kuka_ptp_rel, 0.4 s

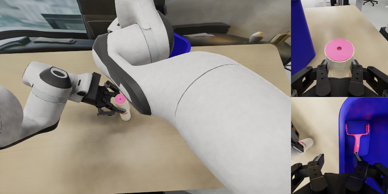R joints 30 6 -11 -117 -2 125 -78, 548 -33 247, 5 -3 -100, 81 -58 6, 60. L joints 21 8 -22 -139 -60 116 97, 430 43 160, -14 -81 -57, -99 16 0, 40. Camera 174 -38 862, 37 -1 -93, -3 -100 0

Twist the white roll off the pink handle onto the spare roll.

R: PTP_REL {A1 -0.10, A2 0.63, A3 -0.06, A4 -0.41, A5 0.23, A6 1.08, A7 -0.25}
R: GRIP(60.3)
L: PTP_REL {A1 0.05, A2 0.29, A3 0.06, A4 0.03, A5 -0.14, A6 -0.06, A7 0.40}
L: GRIP(0.1)
